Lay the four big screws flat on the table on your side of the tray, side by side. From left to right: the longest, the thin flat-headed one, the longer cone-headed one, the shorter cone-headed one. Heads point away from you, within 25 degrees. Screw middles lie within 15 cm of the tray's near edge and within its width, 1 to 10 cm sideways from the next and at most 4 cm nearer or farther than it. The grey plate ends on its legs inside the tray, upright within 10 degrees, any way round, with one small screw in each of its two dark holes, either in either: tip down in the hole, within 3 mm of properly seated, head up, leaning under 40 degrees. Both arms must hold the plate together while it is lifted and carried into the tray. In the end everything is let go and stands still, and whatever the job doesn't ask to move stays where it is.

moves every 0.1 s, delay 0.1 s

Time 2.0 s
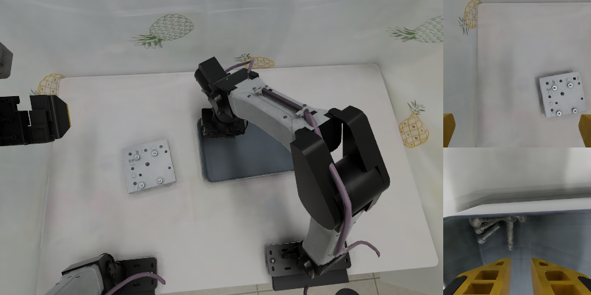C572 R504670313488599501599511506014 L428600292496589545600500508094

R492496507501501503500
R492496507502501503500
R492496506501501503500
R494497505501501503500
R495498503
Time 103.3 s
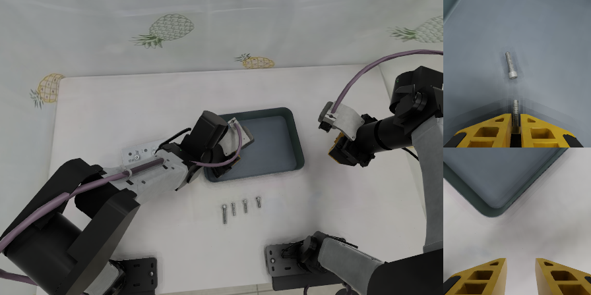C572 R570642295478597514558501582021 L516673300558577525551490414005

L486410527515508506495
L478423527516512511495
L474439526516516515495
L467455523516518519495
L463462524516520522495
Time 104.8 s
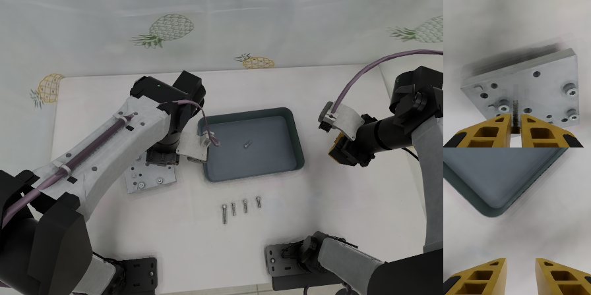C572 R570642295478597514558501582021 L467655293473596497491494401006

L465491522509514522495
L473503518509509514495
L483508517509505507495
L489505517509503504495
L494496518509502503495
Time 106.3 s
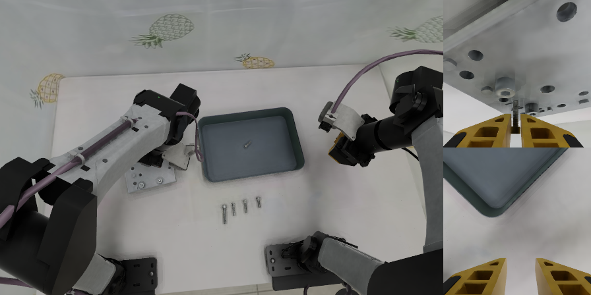C572 R570642295478597514558501582021 L457661297455589506479496402006

L503492505503500499495
L502493504503500499495
L501495502
L501498501
hold
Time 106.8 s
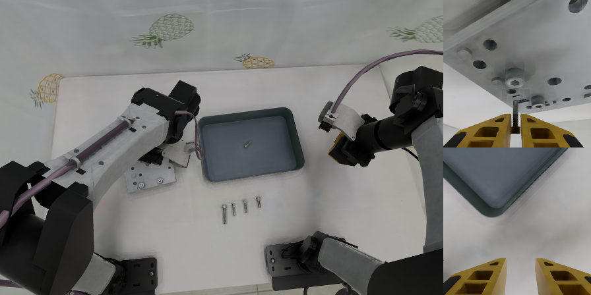C572 R570642295478597514558501582021 L457659298455589509478499402006

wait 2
L500502501
L499504503500500501495
L500506503
L499507502
L499507501
L499507499
L499507499497500502495
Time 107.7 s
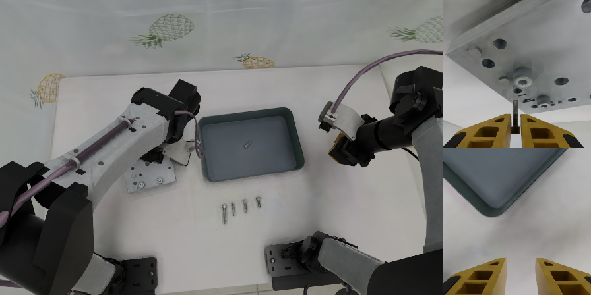C572 R570642295478597514558501582021 L457659299455589510478501402006

L499507499497500502495
L499507499498500502495
L499507498
L499505498
L499504498
L500503498
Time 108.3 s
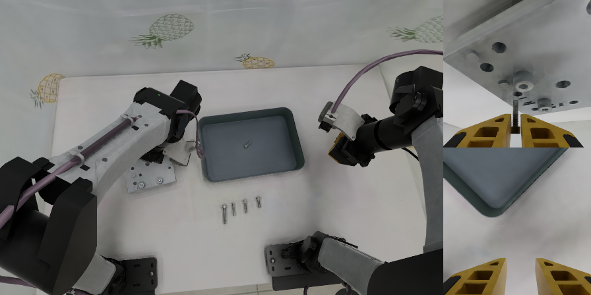C572 R570642295478597514558501582021 L457661300454588509478499402006

L500502498
L500502499
L500502499
L500501499
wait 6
L499501498
L499501497498500500495
L499503498
L500504499
L500506499498500501495
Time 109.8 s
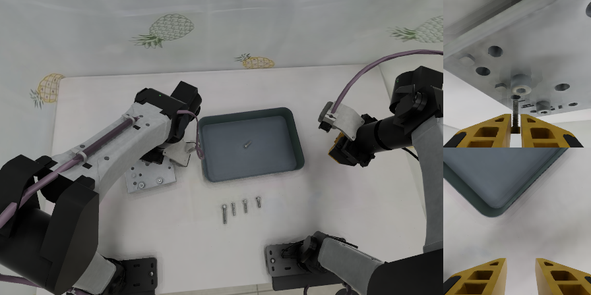C572 R570642295478597514558501582021 L457661299454588509478498402006

L500508499
L501509499497500501495
L500509500
L500506500
L501503500
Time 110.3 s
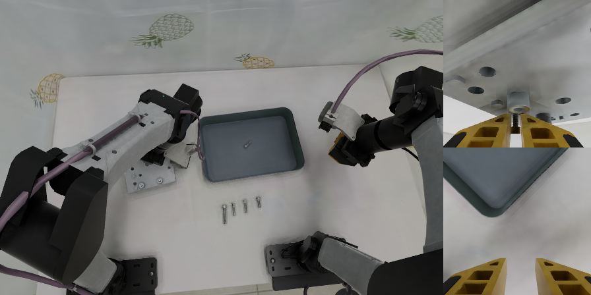C572 R570642295478597514558501582021 L457664299452588506478495403006

hold
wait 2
L500502500499500500514
L500502500499500500512
L500501500499500500508
L501501500
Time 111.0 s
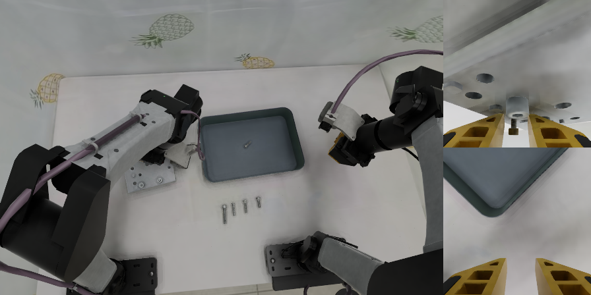C572 R570642295478597514558501582021 L457665299452588505478494403017

L502494502502500498500
L503487504505500497500
L505470502502500498500
L507452500500500500500
L518456506505495490500
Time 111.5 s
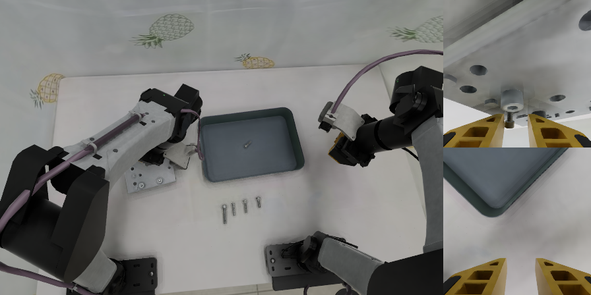C572 R570642295478597514558501582021 L456660297450586500479488403017

L530470511511490479500
L538484506512487472500
L545491504511485469500
L548493503510484467500
L549494498508484467500
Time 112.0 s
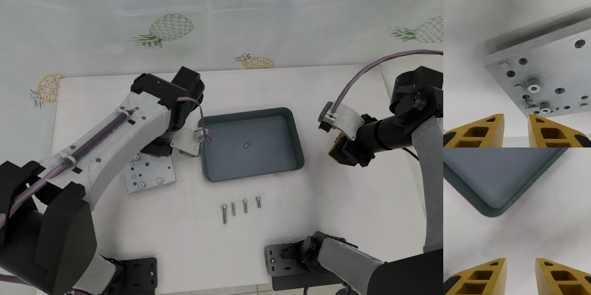C572 R570642295478597514558501582021 L468656302474596508492506401017

L549494495507484467500
L550492494506484467500
L550490494506484467500
L549490494505484467500
L548489493505484467500
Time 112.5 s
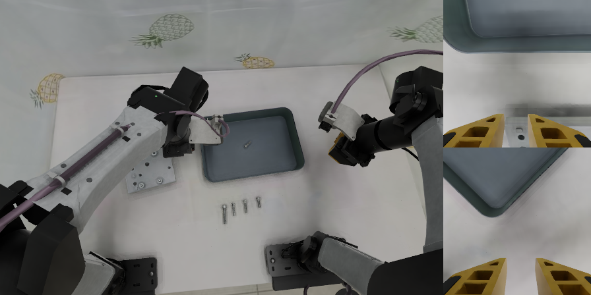C572 R570642295478597514558501582021 L485658303509598519515518403017

L547489493504484467500
L547489492503484467500
L546489492503485467500
L544491491502485467500
L543493491501485468500
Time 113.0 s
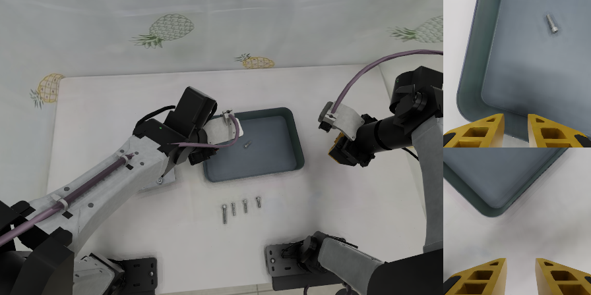C572 R570642295478597514558501582021 L503658305541583537541519411017

L535497491499487473500
L527501491498489478500
L522501493498491481500
L520503494497492484500
L522516496497492486500
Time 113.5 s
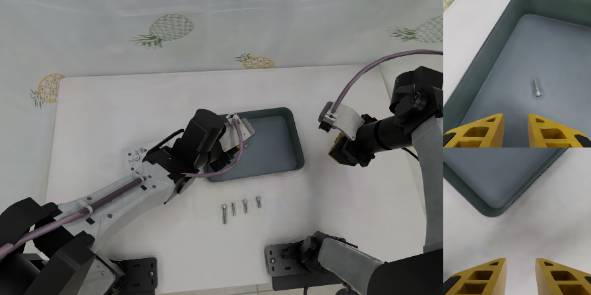C572 R570642295478597514558501582021 L515658305557567548556511418017

L524526499497492486500
L516532499494493493500
L507531500492495499500
L504513502496497500500
L505498503
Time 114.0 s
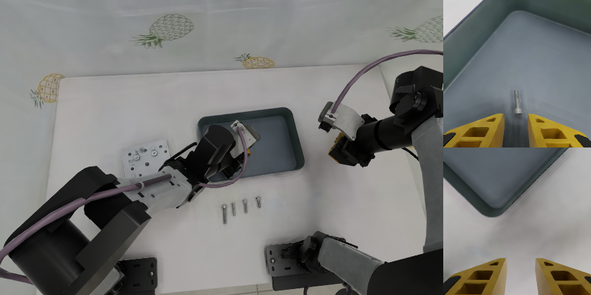C572 R570642295478597514558501582021 L521671304560564548562500422017

L507490505502499497500
L507489505502499497500
L507489504502499497500
L507489504502500497500
L506489504502500498500
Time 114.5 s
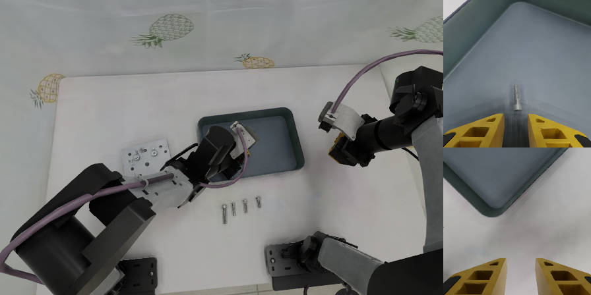C572 R570642295478597514558501582021 L522671304560564548563499422017

L505490505
L503493503
L501496501
L500497500
L500497500
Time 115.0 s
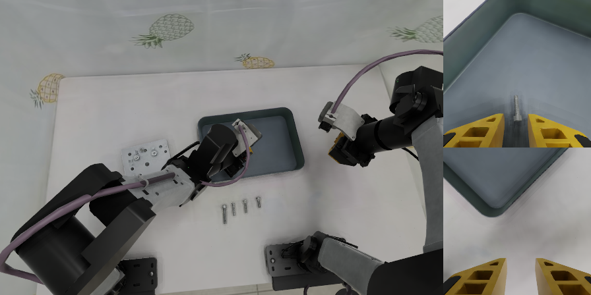C572 R570642295478597514558501582021 L523669305561562549563500422017

L500497500
L500497500
L500497500
L500498500
L500498500
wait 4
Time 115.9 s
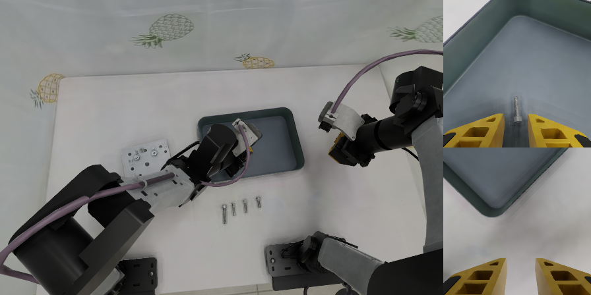C572 R570642295478597514558501582021 L523668305561562549563500422017

hold
L501506501499501501500
L502510501499502501500
L502512502499503502500
L502517501498502502500
L501520501497502503500
L500521500497502503500
L501519501497502503500
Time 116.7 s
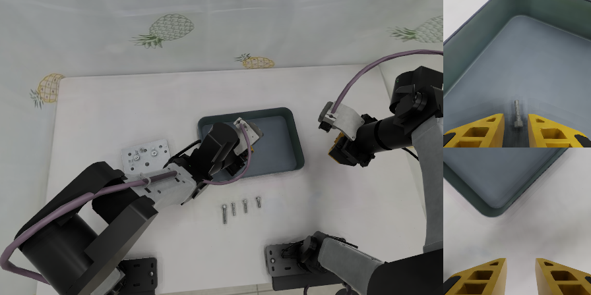C572 R570642295478597514558501582021 L524670306561563549563500422017

L502520501497502503500
L501520501497502503500
L500519499497502503500
L499516498498502502500
L499514498498502502500
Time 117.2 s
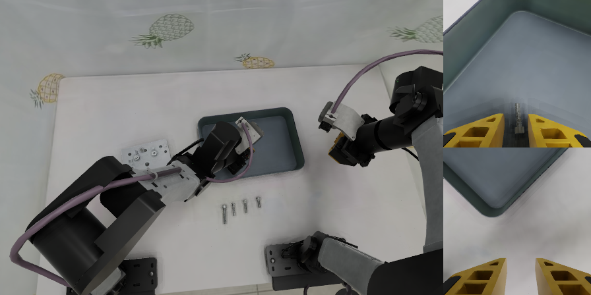C572 R570642295478597514558501582021 L525671307560563548563500422017

L499515498498502502500
L499515498498502502500
L499511498498502502500
L500504499
L500503499
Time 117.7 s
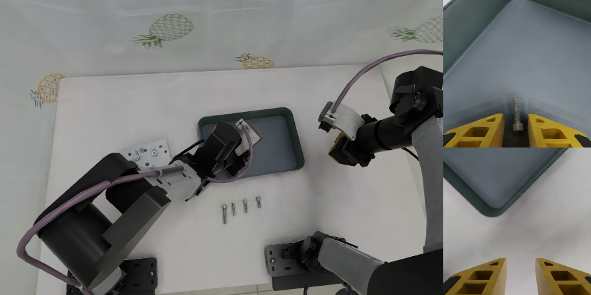C572 R570642295478597514558501582021 L525674306560565547562500421017

L500503499
L500503499
L499502499
L499502499
L499502499
L499502499
L499502499
L499502499
L499502499
L499502499500500500483
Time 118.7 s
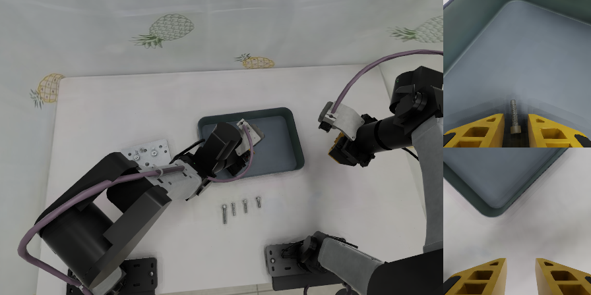C572 R570642295478597514558501582021 L525674306561565546561500421017

L499502499500500500483
L499502499499500500495
L499502499499500500495
L499502499500500500495
L499502499
L499502499
L499502499
L499502498
L499502498
L498502498
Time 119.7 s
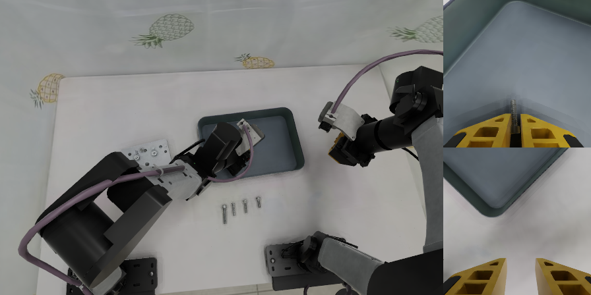C572 R570642295478597514558501582021 L525674306561565546561500420006

L498502498
L498502498
L498502498
L498502499
L498502499
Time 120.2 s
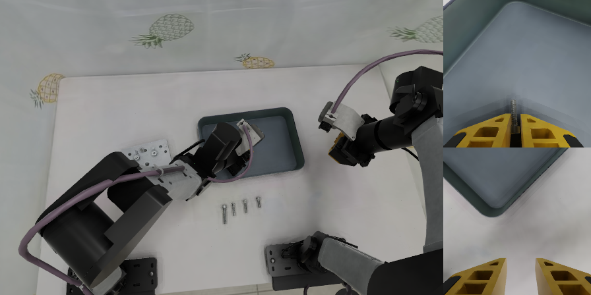C572 R570642295478597514558501582021 L525674306561564546561500420006

L499502499
L499502499
L499502499
L499502499
L500492500501500499495
L501483502502500498495
L497467501501500500495
L494451501500500502495
L496439506502501501495
L502429516506501498495
L498419521506502500495
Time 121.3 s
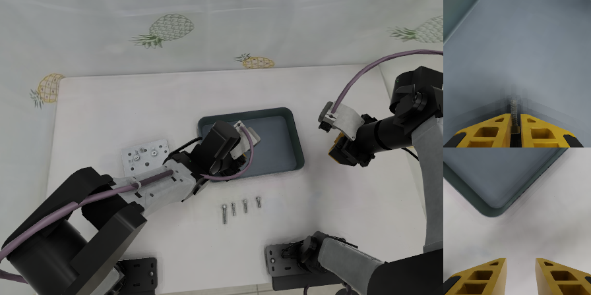C572 R570642295478597514558501582021 L519670301552577537561497421006

L490414520505504504495
L484424520504506508495
L482437520503508511495
L476454517501509515495
L472465518500510517495
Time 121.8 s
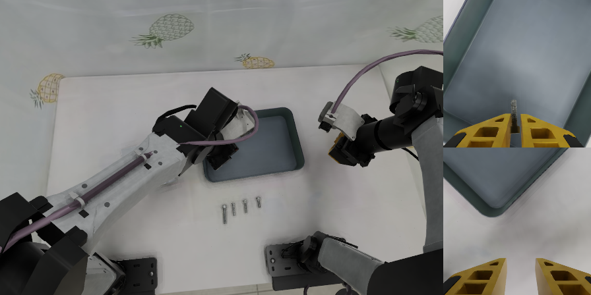C572 R570642295478597514558501582021 L508655300537590523557497418006

L468475519500510520495
L465481519499510522495
L463482520499510523495
L462482521499510523495
L461483521499511523495
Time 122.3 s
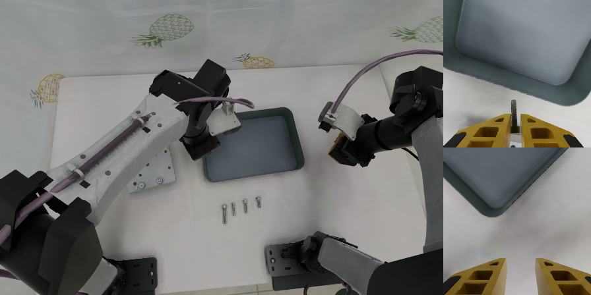C572 R570642295478597514558501582021 L491652298504600499547497412006

L459483520499511524495
L458484520498511524495
L457484520498510525495
L460491520498510524495
L464496519499510523495
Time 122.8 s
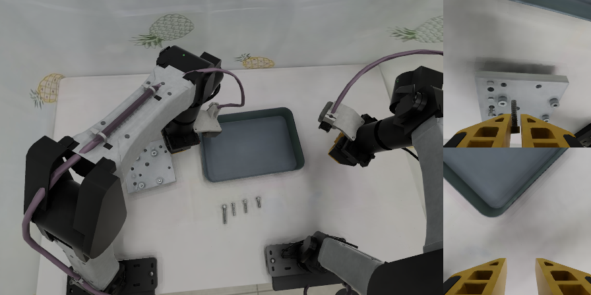C572 R570642295478597514558501582021 L474651298469593482536495407006

L475507519502507515495
L484514519506505508495
L491513516507503503495
L493512511505502502495
L496504510505501501495
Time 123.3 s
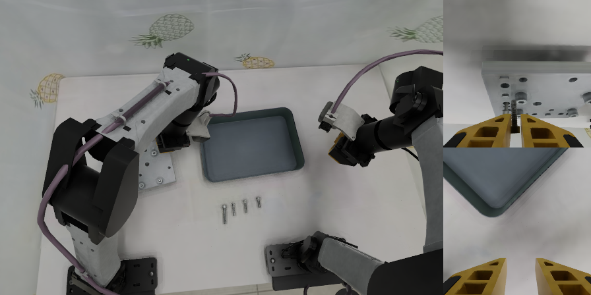C572 R570642295478597514558501582021 L468659299457588482531496405006

L497499511505501501495
L497495511505501501495
L498494512505501501495
L498495512505501500495
L498494512505501500495
L499494511505501500495
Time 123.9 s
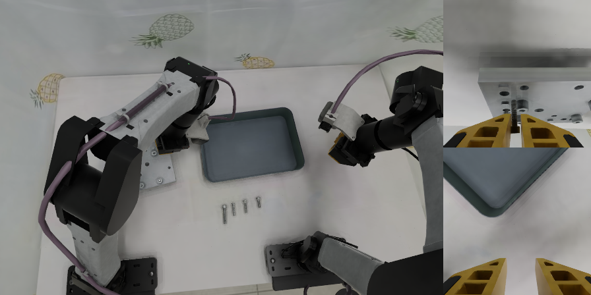C572 R570642295478597514558501582021 L467660300456588483531497405006

L500494509504501500495
L502494507504500499495
L502495505503500499495
L502497503
L501497502
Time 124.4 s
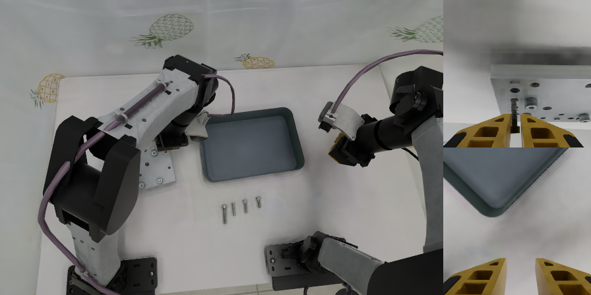C572 R570642295478597514558501582021 L467660302455588485530499405006

L501497501
L501498500
L501498500
hold
hold
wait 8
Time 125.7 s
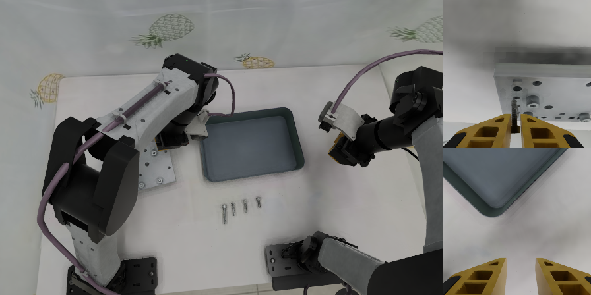C572 R570642295478597514558501582021 L467659302455588486530500405006

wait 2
L500503499499500500495
L500506497497500500495
L500506497
L500508498497500501495
L500509498497500501495
L500509498497500501495
L500509498497500501495
L500509497497500501495
L500509497497500501495
L500509497497500501495
L500508497496500501495
L499507497497500501495
L500504499
hold
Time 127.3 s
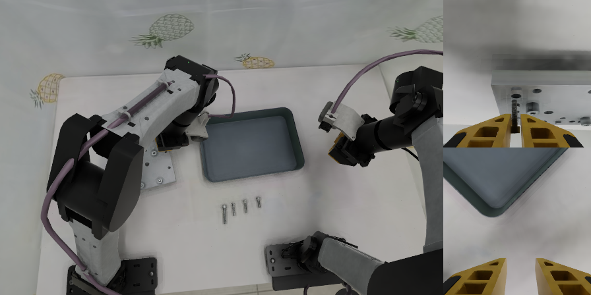C572 R570642295478597514558501582021 L467661302455588484530499405006

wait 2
L501501499
L501501498499499499495
L500503498
L500504498498500500495
L499506498
L499508499498500501495
L499509499497500501495
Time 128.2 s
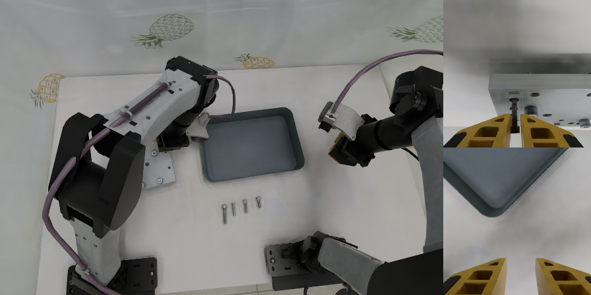C572 R570642295478597514558501582021 L467662302455588483531497405006

L499510498497500501495
L499507499
L499503499
hold
hold
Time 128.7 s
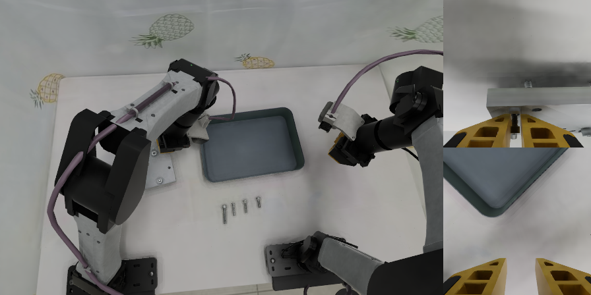C572 R570642295478597514558501582021 L467665302454587482531496405006

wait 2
R483500496502500502500 L499501499499500501514
R466500493503500505500 L499501499499500501512
R452500489505500508500 L499501499500500501508
R447499492506502510500
R446499491505503511500 L500492501502500499500
R446500490504504512500 L501483502505500497500
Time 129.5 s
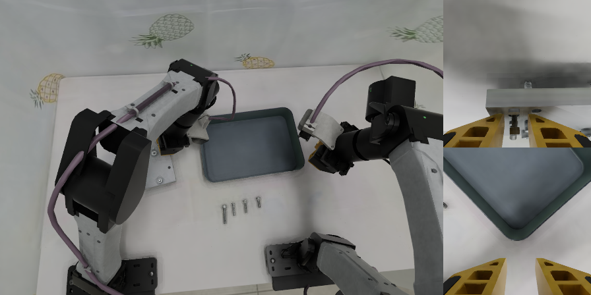C572 R554643291472594519555499584021 L467665301454587481531496405017

R446500489504504512500 L497466499503500498500
R446500488503505512500 L492449495501499498500
R447500488502505512500 L492453497509498489506
R448501487501506512500 L494466505521497479506
R450502487501506512500 L491477499523497474500
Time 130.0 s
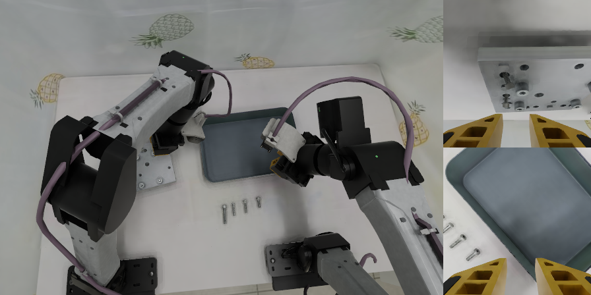C572 R531642288460587528552497585021 L465655301462592487533500406021

R452503487501507511500 L489484491520498474500
R455504488500507509500 L489490488518499474500
R456505488500508508500 L490492487518500474500
R458507490501508507500 L491492487518500473500
R459509491501509507500 L492492488519500473500
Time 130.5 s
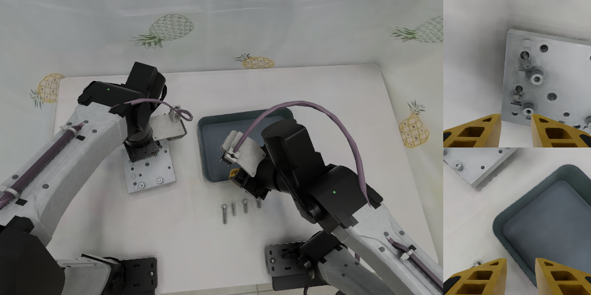C572 R508642282446578532551499586021 L458654298494599515542516410022

R460512492501509508500 L493492488519501472500
R461515492502508508500 L495493489520502472500
R462518492502508508500 L497492489521502472500
R462520493503508509500 L499492489521503471500
R462522494503507509500 L499491490522503471500
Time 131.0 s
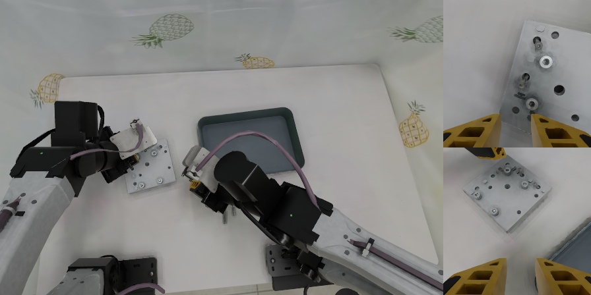C572 R487645278434565537551502586021 L450655294524587542555524420022

R463523494503507508500 L500490490522504470500
R468524496502506506500 L503490491523505470500
R472525498502506504500 L505488492525505470500
R482527503500506498500 L511494495516507473500
R489529506498506494500 L515499496507510475500
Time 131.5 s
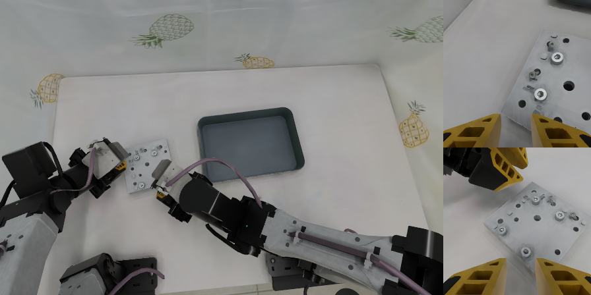C572 R472654275429557541552504585021 L446656292547560564566523429022

R491519509499505495500 L518505501499511481500
R487506509501504498500 L517507505496510486500
R488497508502503501500 L511498508500507493500
R491494506502503502500 L505489510504505497500
R493493504502502502500 L502484510507503499500
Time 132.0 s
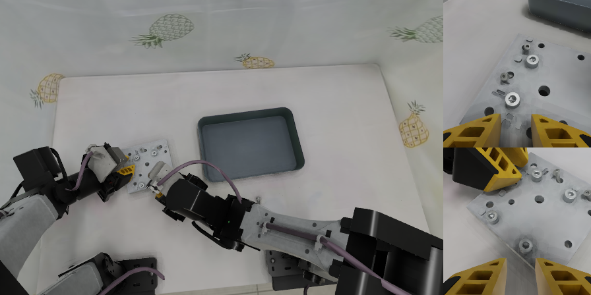C572 R471661277435564541555502584021 L450663291562556555564504423022

R493493504502502503500 L502485509507503499500
R493493504502502503500 L502487508506503499500
R494493504502502502500 L501487508506503500500
R495495502 L501489507505502500500
R497497501 L501493504503501500500
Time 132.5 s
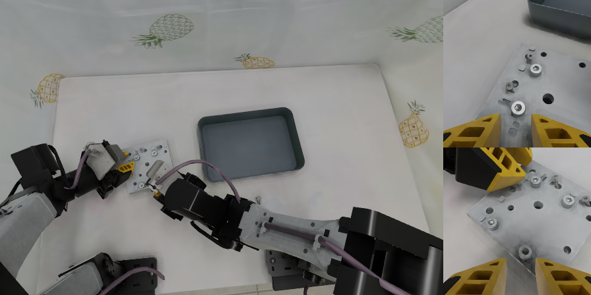C572 R470660277434562542555502583021 L450661292564553556563506422022

R499500501 L501496502
L500497501
L499497501
L499498501
hold
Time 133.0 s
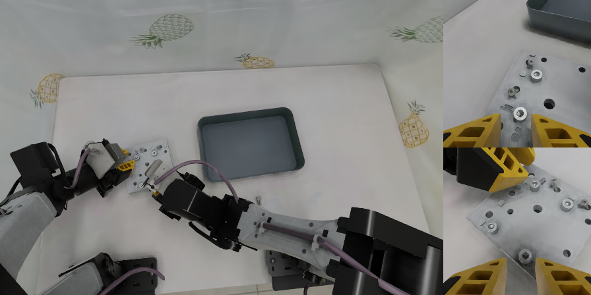C572 R469660278435562543556502583021 L451659293564552556562508422022

hold
hold
R498503503 L502504501497501499500
R496506505499500499500 L505507503495502498500
R496508505498499497500 L506510503493502498500
R498507504 L505512500493501497500
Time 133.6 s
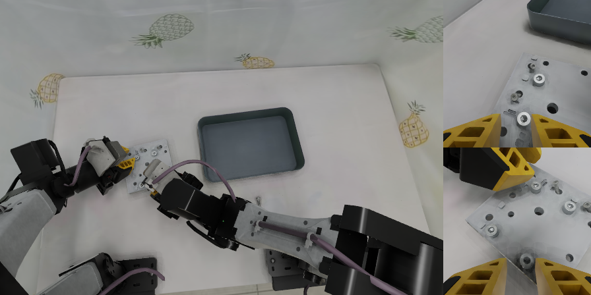C572 R468661278435562543556502583021 L451659294565552555560508421022

R499507504 L504513500493501498500
R500510504498500497500 L503513501493501498500
R500509504499500497500 L503513501493501498500
R500506503 L502512500493500498500
R501507502 L502511500494500498500
